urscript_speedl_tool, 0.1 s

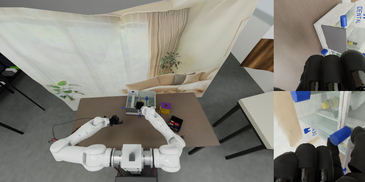R 9 1097 652, 11 95 28, 57 17 -80, 33, tips -27 -130 198, -5 -166 187, -18 -126 102, 0 -129 94, 5 -127 81. L -253 1156 531, -15 91 40, 94 1 34, 79, tips -61 108 194, -43 210 195, -16 121 101, -5 122 92, 9 124 83. Camera 1317, -2 78 62, 100 3 0

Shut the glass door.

speedl(in_tool([0.001, 0.001, -0.041, 0.00, -0.03, -0.02]), a=5) # right
rq_move(157) # right
set_thumb([0.000, 0.000, 0.000]) # right
set_index([0.000, 0.000, 0.000]) # right
set_middle([0.000, 0.000, 0.000]) # right
set_ring([0.000, 0.000, 0.000]) # right
set_little([0.000, 0.000, 0.000]) # right
speedl(in_tool([0.000, 0.000, 0.000, 0.00, 0.00, 0.00]), a=5) # left
rq_move(29) # left
set_thumb([0.000, 0.000, 0.000]) # left
set_index([0.000, 0.000, 0.000]) # left
set_middle([0.000, 0.000, 0.000]) # left
set_ring([0.000, 0.000, 0.000]) # left
set_little([0.000, 0.000, 0.000]) # left
